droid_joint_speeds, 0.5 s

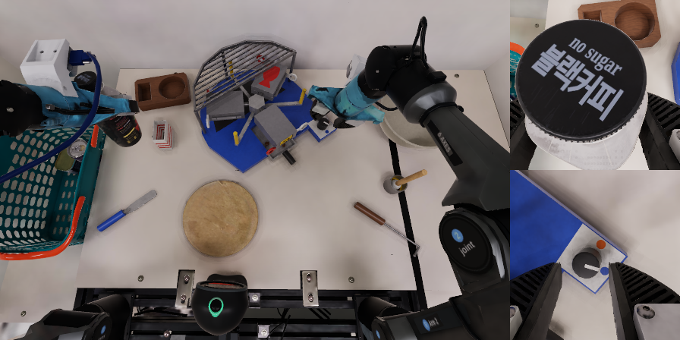R joints 7 115 -91 5 59 25, 443 -204 61, 20 10 -97, -29 -94 -15, 40. L joints -5 89 -72 5 47 -10, 404 275 161, 52 3 -85, 7 -100 1, 71. Camera 145 -25 588, 30 0 -95, 1 -100 0

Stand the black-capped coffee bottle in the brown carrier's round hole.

[0.00, -0.05, -0.05, 0.00, 0.10, 0.00, 0.57, 0.07, 0.13, -0.07, 0.05, -0.03, -0.07, 0.68]
